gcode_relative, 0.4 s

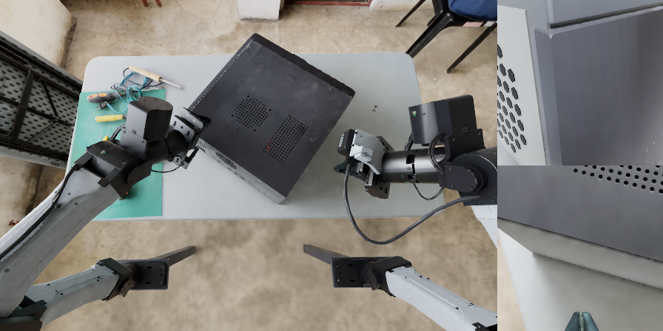R 249 -196 242, 17 57 -80, 94 -33 -3, 0. L 360 128 174, 51 -41 -76, 60 -46 65, 87. Camera 134 4 711, 26 0 -97, -1 -100 0

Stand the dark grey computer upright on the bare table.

T1 G91 G1 X0.1 Y0.1 Z0.2 A0.3 B-0.2 C-0.1 S0.0
T2 G91 G1 X5.6 Y-4.5 Z-8.9 A0.0 B0.0 C0.0 S88.0
